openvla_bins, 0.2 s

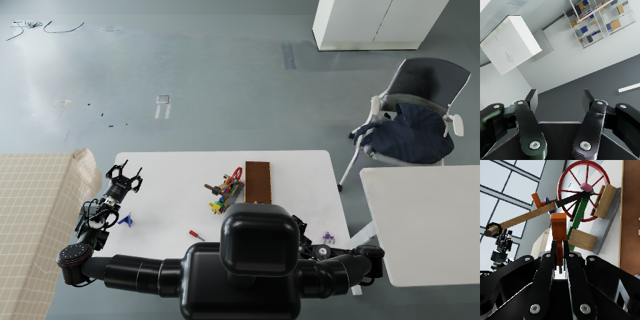R 57 226 1177, -73 -48 50, 37 34 87, 10. L -452 24 1150, 32 -80 51, -81 -51 -28, 61. Camera 1267, 2 -54 -84

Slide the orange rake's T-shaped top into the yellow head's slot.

98 152 124 151 127 102 0 128 128 128 128 128 128 177
